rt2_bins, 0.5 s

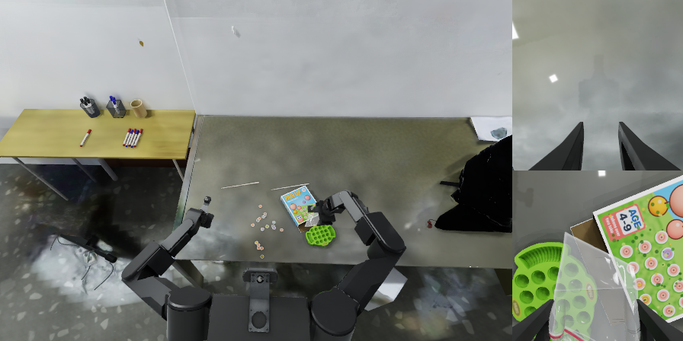R 477 -265 93, -3 36 -93, 99 10 1, 63. L 454 279 81, 27 -7 -96, -26 -97 0, 28. Camera -82 -12 1330, 56 4 -83, 4 -100 -2

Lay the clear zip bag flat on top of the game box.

0 175 159 128 128 130 82 120 128 128 128 128 128 128 182
